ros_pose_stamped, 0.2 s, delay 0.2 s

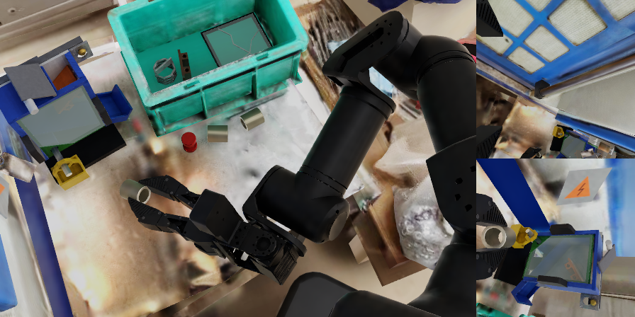R 441 -144 143, 93 0 -38, 0 -100 -2, 28. L 265 227 540, 56 -11 -82, -18 -98 1, 108. Camera 178 19 1032, 16 -31 -94, -88 -47 0
right_pose: {position: {x: 0.4412, y: -0.1440, z: 0.1429}, orientation: {x: -0.829, y: 0.007, z: -0.559, w: 0.008}}
right_gripper: {position: 0.0281}
left_pose: {position: {x: 0.2650, y: 0.2274, z: 0.5399}, orientation: {x: 0.950, y: -0.082, z: 0.298, w: 0.032}}
left_gripper: {position: 0.1078}

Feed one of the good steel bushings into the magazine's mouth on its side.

right_pose: {position: {x: 0.4952, y: -0.1668, z: 0.1907}, orientation: {x: -0.757, y: 0.085, z: -0.646, w: -0.049}}
right_gripper: {position: 0.0000}
